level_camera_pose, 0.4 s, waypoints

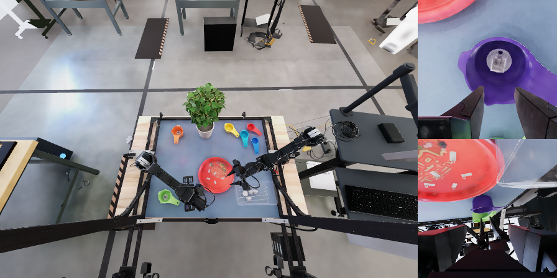R 129 897 153, -79 54 -29, 25 -16 -96, 52. L -117 952 84, -4 99 12, 11 12 -99, 26. Camera 1035, 0 90 43, 100 0 0
R532724288421554471525484404052 L471738271496599512511512401026

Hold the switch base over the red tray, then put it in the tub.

R531725289420552470523480405052 L471738271497599511511511401026
